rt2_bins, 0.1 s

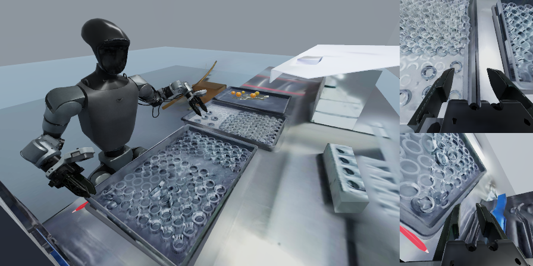R 217 -241 125, 80 18 -57, 54 -62 57, 27. L 148 415 96, 73 -1 -68, 5 -100 7, 60. Camera 641 -338 509, -48 71 -52, 82 57 0

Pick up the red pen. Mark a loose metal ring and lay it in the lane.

0 107 128 124 117 143 145 174 116 133 121 129 133 139 68
